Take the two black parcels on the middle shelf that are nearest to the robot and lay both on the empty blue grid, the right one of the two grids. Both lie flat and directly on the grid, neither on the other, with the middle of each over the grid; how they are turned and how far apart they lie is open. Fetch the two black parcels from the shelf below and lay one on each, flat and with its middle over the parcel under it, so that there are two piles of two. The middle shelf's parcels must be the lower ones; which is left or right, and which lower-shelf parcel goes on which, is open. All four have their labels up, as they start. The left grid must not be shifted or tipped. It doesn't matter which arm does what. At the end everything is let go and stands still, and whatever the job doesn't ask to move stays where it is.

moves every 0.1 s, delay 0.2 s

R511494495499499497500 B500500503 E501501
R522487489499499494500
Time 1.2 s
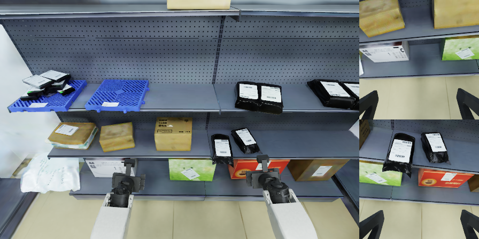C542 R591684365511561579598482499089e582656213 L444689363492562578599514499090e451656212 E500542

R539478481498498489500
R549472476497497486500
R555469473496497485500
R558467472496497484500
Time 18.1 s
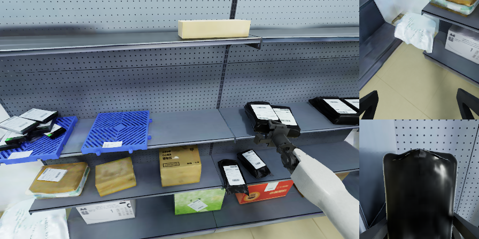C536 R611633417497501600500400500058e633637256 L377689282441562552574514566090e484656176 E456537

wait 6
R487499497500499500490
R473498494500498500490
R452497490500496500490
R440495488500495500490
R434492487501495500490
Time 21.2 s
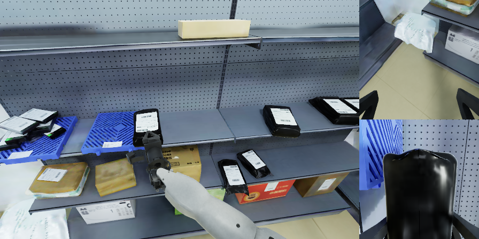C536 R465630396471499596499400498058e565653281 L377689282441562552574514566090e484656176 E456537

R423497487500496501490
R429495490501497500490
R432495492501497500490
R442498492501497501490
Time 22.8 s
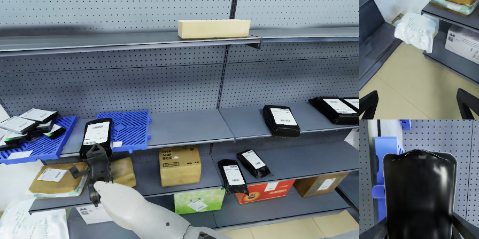C536 R414640389463497593501400497058e526644281 L377689282441562552574514566090e484656176 E456537

R499502500
hold
R499502500
hold
R501502504499501499490
R502502508499503499490
R502502506499503499534
R502501503499502500534
R502500501500501501528
R501499500500501501508
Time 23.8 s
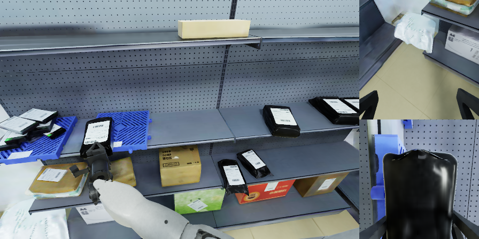C536 R414641390464499593499400498073e526643282 L377689282441562552574514566090e484656176 E456537

hold
R501498499
R501498500
R504499487500499500500
R507499474
R509498464500498499500
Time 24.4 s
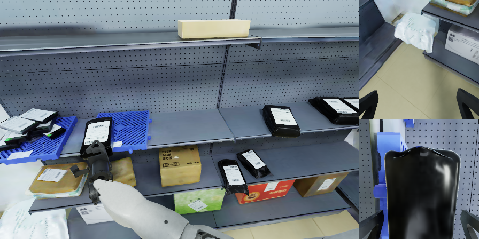C536 R415641390465499594500400499089e526643281 L377689282441562552574514566090e484656176 E456537

R509498461498497499500
R506481477
R504466496
R499467516
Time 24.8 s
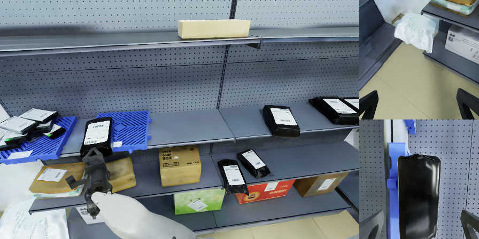C536 R417640375461503592498400502089e532647276 L377689282441562552574514566090e484656176 E456537

R496474525503500501500
R493490529
R494499530
R493500530
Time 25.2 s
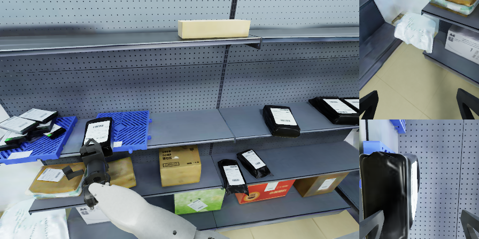C536 R416630383462500592500400500089e531645280 L377689282441562552574514566090e484656176 E456537

R493498529
R493496528
R493496526
R496497515
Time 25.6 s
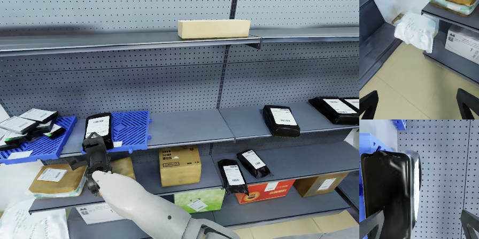C536 R414631393462501592499400501089e527642285 L377689282441562552574514566090e484656176 E456537

R498498505
hold
hold
hold
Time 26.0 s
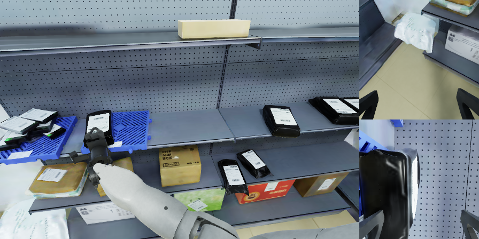C536 R413630398462501593499400500089e525640289 L377689282441562552574514566090e484656176 E456537

R505496487
R511494474
R531494470499501500500
R548497473498502500500
R565497490498504499500
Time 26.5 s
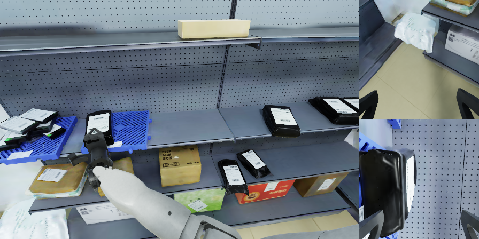C536 R417628390461501592499400501089e532644286 L377689282441562552574514566090e484656176 E456537

R573499506497504499500
R575498514498504499500e547515487
R573496514498504499500e543513484
R568499507497504499500
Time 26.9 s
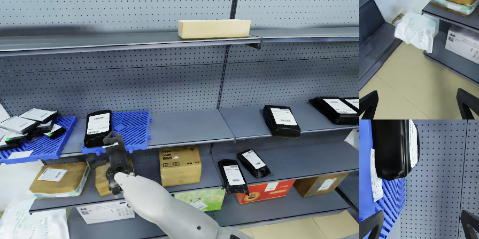C536 R444626390466505594499400504089e550651280 L377689282441562552574514566090e484656176 E456537

R564500503497502499500
R569499508497503499500
R573497512498503498500e545504489
R569497509498503498500e543502488
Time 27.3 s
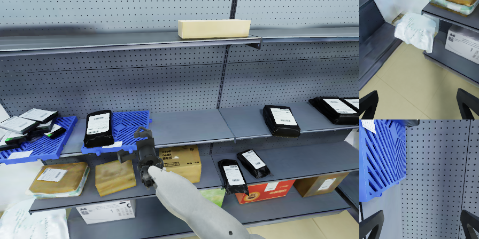C536 R472625393471509595499400509089e566655275 L377689282441562552574514566090e484656176 E456537

R567499506496503499500
R565500506496502499500
R569497509498503498500
R569497509498503498500
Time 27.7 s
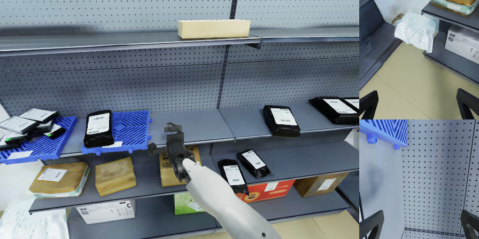C536 R496623396475513596499401513089e581655272 L377689282441562552574514566090e484656176 E456537

R566498507497502498500
R567499507496503498500
R567498507497503498500
R566498507497503499500
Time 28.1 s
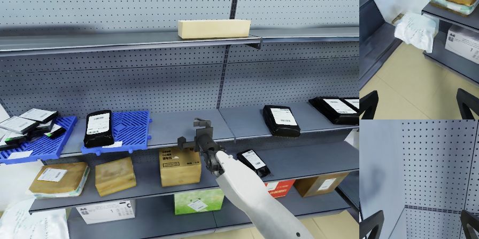C536 R528621400481518597498402518089e600652267 L377689282441562552574514566090e484656176 E456537

R565499507496503499500e539486490
R565499508496503498500e538485491
R566497509497502498500
R567497508497502498500
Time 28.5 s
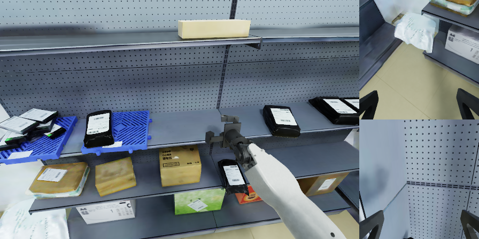C536 R553620403485522596499402522089e612648263 L377689282441562552574514566090e484656176 E456537

R565500508497503498500
R565502508496503499500
R566501509496503499500
R567499510496503498500e525485496
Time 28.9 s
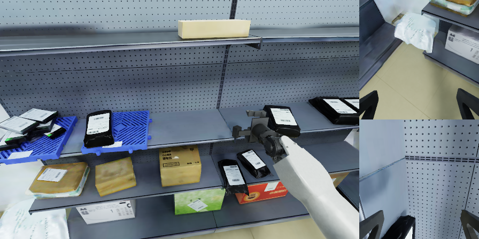C536 R584618407489525596499403525089e624643259 L377689282441562552574514566090e484656176 E456537

R567499510496503498500e525484498
R567499510496503498500
R567499510496503499500
R559500509496503499500
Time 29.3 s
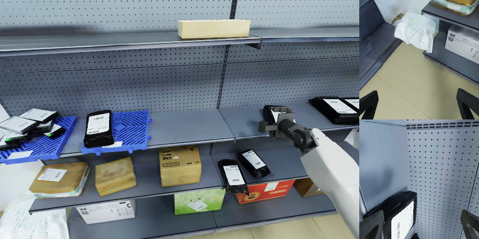C536 R608616410494529595499404529089e631638258 L377689282441562552574514566090e484656176 E456537

R554500509497503499500
R539500507
R528501505498501500500
R514500502e508493501
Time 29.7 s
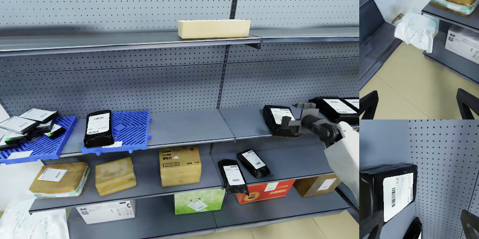C536 R634615413498533594499406533089e637633259 L377689282441562552574514566090e484656176 E456537

R503500501e506495501
hold
hold
hold
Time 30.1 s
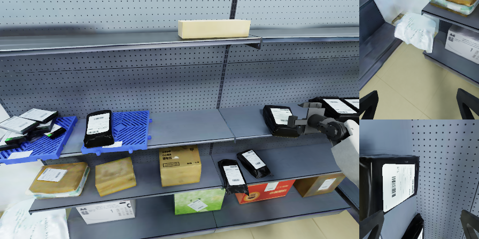C536 R637615413498535594499406535089e640631260 L377689282441562552574514566090e484656176 E456537

R502500516499499500500
R505500531498498499500
R506498547497496499500
R503495537498497499500
R504496541498497499500
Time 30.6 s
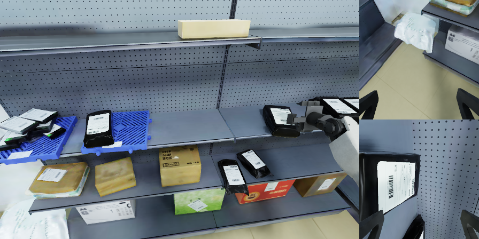C536 R640617420497537593499407537089e641630266 L377689282441562552574514566090e484656176 E456537

R502499530498497500500
R506503539496497500500
R502497528498497500500
R505497538498497499500
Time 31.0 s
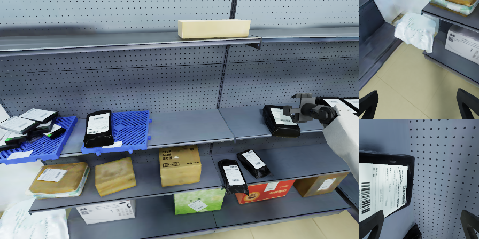C536 R642617435493540591497408540090e643624280 L377689282441562552574514566090e484656176 E456537

R501497528499497500500
R505509524498499500500
R502515521499498500500
R502530514
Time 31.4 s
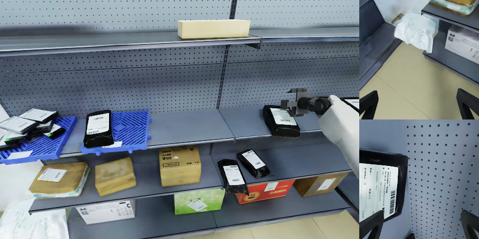C536 R643616448490542590495409541090e643619292 L377689282441562552574514566090e484656176 E456537

R501533505
R501531500e499503497
R500531499e500503496
R499520487
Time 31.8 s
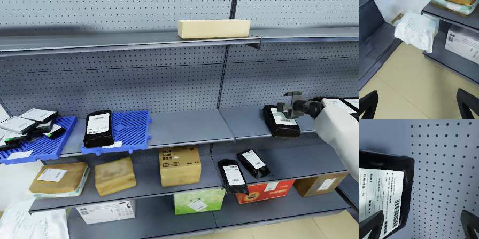C536 R644626451489543590495410542090e642619295 L377689282441562552574514566090e484656176 E456537

R497513473
R498502476497500499500
R500490487497500499500
R501472496497500500500
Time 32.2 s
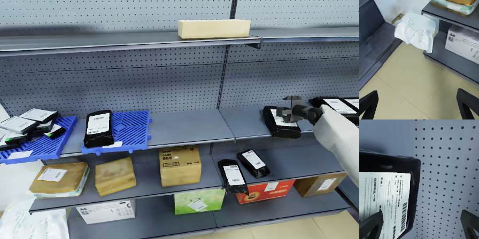C536 R642629446489540591495409540090e643620291 L377689282441562552574514566090e484656176 E456537

R500456500
R496456486502502500500
R491466471504504499500
R489493454503505500500
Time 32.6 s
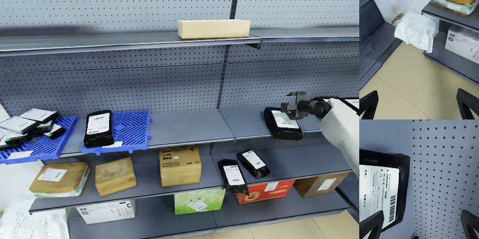C536 R643614444490542590496409542090e645620287 L377689282441562552574514566090e484656176 E456537

R495514462500504500500
R497518459501505501500
R498508471501505500500
R492503465503504500500e498510464
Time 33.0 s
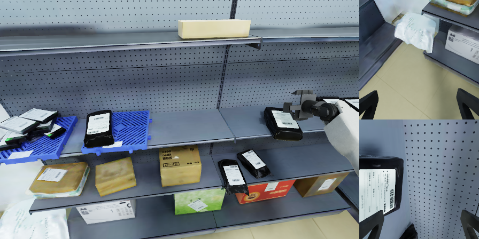C536 R640613431495539592498408539090e645624277 L377689282441562552574514566090e484656176 E456537

R494506459503505500500e497511457
R494508461503504500500
R498511469501504501500
R500506485
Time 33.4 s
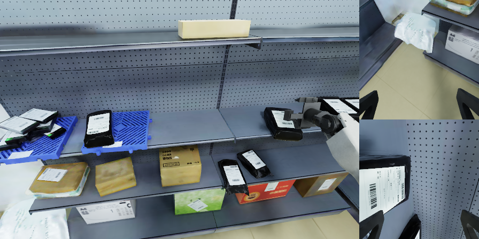C536 R636614415502535594500406535090e643628263 L377689282441562552574514566090e484656176 E456537

R498500495
R499498500
hold
hold
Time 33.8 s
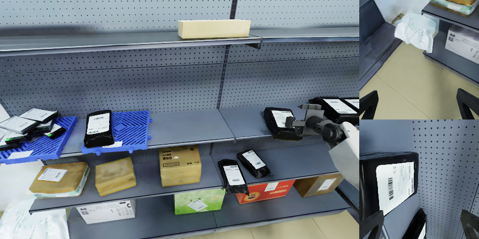C536 R636616411504535594502406535090e641631256 L377689282441562552574514566090e484656176 E456537

R499512497505500499500
R499525495509500499500
R499546489511500501500
R502558486512500501500
R503559486513500501500
R502557487513500501500
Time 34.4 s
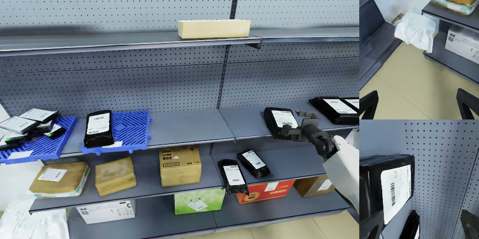C536 R635627409503515599499401515090e634636249 L377689282441562552574514566090e484656176 E456537

R504542500509501501500
R505530513505500501500
R505509526504499501500
R505499532
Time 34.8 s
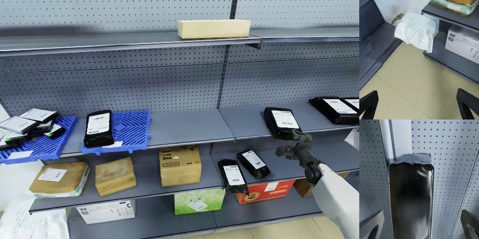C536 R636646408504502600499400502090e626641246 L377689282441562552574514566090e484656176 E456537

R503496530e507497530
R503496527e507496527
R502500515499500500460
R502501505499501500460
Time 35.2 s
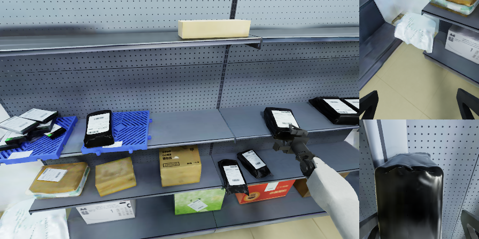C536 R638644419502499600499400499090e626642255 L377689282441562552574514566090e484656176 E456537

R501502500500500500460
R501501500501500500460
R500500500501500501460
R500500499500500501460
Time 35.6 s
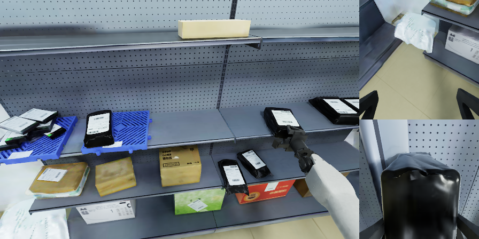C536 R639645421504500600499400500062e627641258 L377689282441562552574514566090e484656176 E456537

R500485498
R500470498
R500462497
R502462498
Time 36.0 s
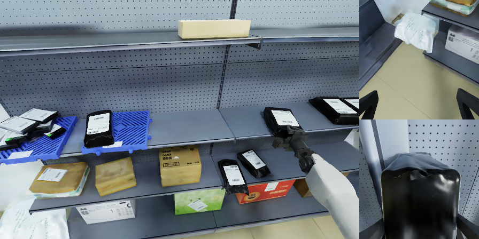C536 R638642420503502600500400502062e628640257 L377689282441562552574514566090e484656176 E456537

R500477500
R500491500
R501498500
hold
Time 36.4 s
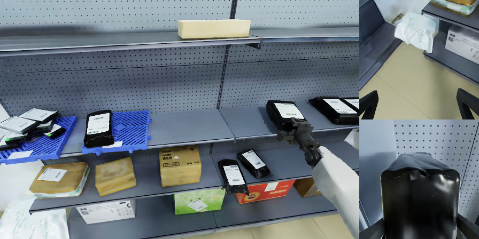C536 R639632419503501600500400501062e630639256 L377689282441562552574514566090e484656176 E456537

hold
R486497497501499500490
R472497495
R451496491501497500490
R440496488500496500490
R433493486501495500490
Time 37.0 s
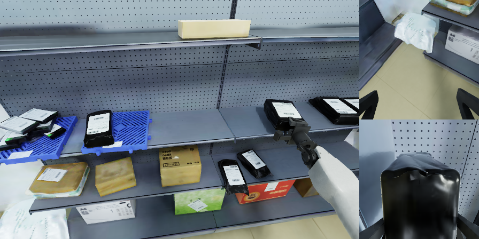C536 R632631418502500600499400500062e628640255 L377689282441562552574514566090e484656176 E456537

R432491486501496500490
R431491487501496501490
R430491487501496501490e490506501
R430492487501496500490e490505504
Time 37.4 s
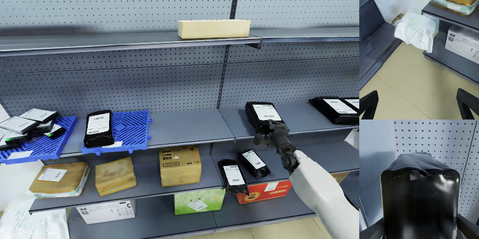C536 R601630413496501600499400501062e623643253 L377689282441562552574514566090e484656176 E456537

R431492488501495500490
R431491490502496500490
R431492490502497500490
R430494490501497501490
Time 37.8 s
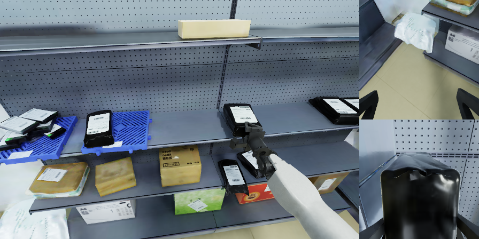C536 R573629408490501599499400500062e617646254 L377689282441562552574514566090e484656176 E456537

R430494490501496501490
R431494491502497501490e476508519
R431494492502497501490e474508521
R431496493501497500490
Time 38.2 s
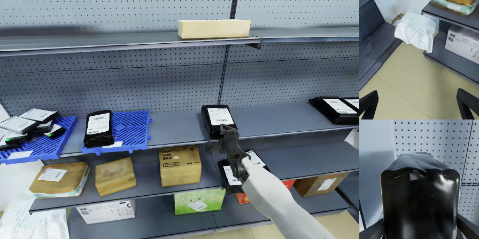C536 R547630405485501599499400501062e609650259 L377689282441562552574514566090e484656176 E456537

R432496494501497500490
R431495493502497501490
R429496492501497501490
R430497492501497501490
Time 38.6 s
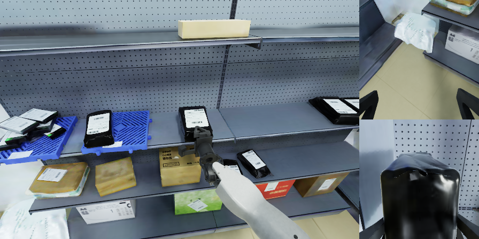C536 R519630401480500598499400500062e597653266 L377689282441562552574514566090e484656176 E456537

R430496493
R430496493501498501490
R428496492501497501490
R430496492501497501490
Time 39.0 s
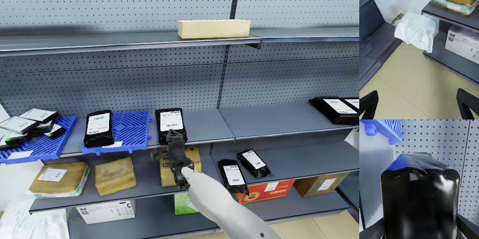C536 R490631398476499597499400499062e580655272 L377689282441562552574514566090e484656176 E456537

R432496493501497501490
R443498494e450496497
R454500495501498500490e456495493
R471510496
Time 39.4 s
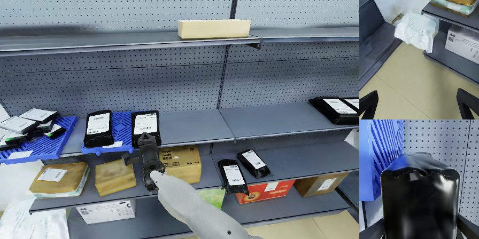C536 R460631394472499596499400499062e560654275 L377689282441562552574514566090e484656176 E456537

R483520498
R495524500
R499526500
R500514500
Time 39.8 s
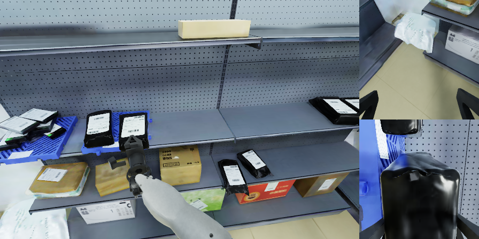C536 R452638393470499595499400499062e551653273 L377689282441562552574514566090e484656176 E456537

R499507500
R499504500
R499504500
R499504500
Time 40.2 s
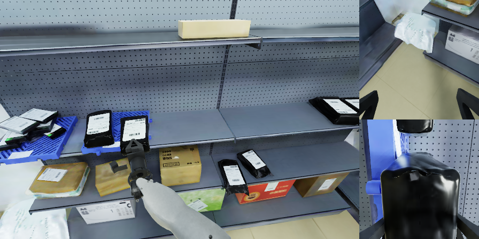C536 R453639393471497596500400497062e551654272 L377689282441562552574514566090e484656176 E456537

R499504500
R499503500
R499503500
R500502500
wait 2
R499502502500497500490
R497502504499495500490
R499500503500496500529
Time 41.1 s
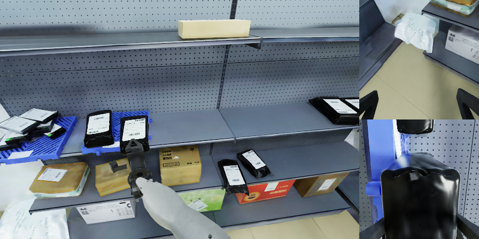C536 R452640394469498595500400498062e551654272 L377689282441562552574514566090e484656176 E456537

R502499502500499500530
R502499501500500500524
R501495500502500501506
R501494500
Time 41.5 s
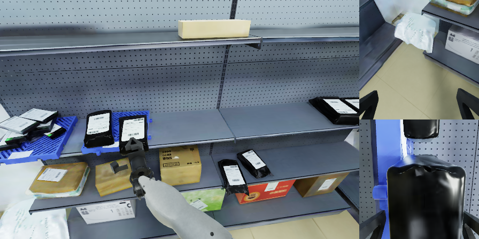C536 R451642394466500594500400500089e552654273 L377689282441562552574514566090e484656176 E456537

R501494500
R500496500
R503498488
R506499476500499500500
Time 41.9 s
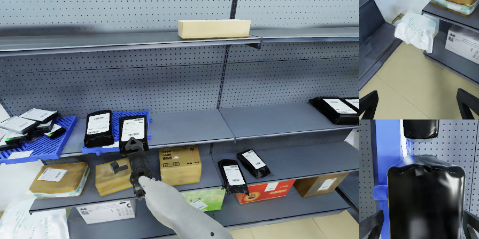C536 R451641394465499594500400499089e553654273 L377689282441562552574514566090e484656176 E456537

R509497467499498499500
R510496464498497499500
R512480481
R512468497
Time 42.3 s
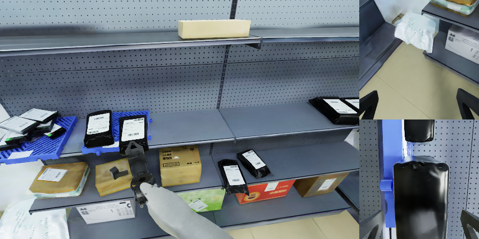C536 R454640383463501593499400500089e558655268 L377689282441562552574514566090e484656176 E456537

R506470514
R501477523
R495490527
R493497527
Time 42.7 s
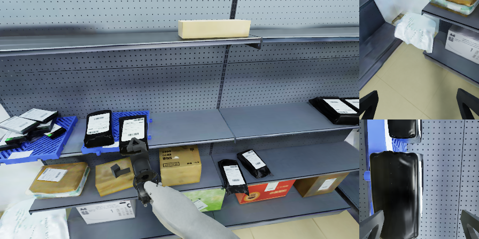C536 R457630386463500593500400500089e560655270 L377689282441562552574514566090e484656176 E456537

R493499528
R493497529
R494497527
R494496524
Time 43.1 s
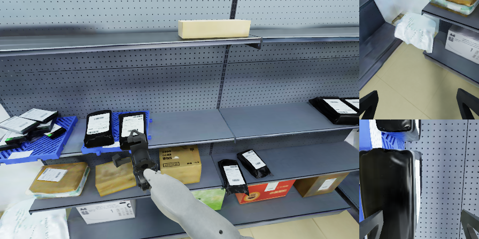C536 R455631396463501593499400501089e556654277 L377689282441562552574514566090e484656176 E456537

R496497514
R498497505
R499498500
hold
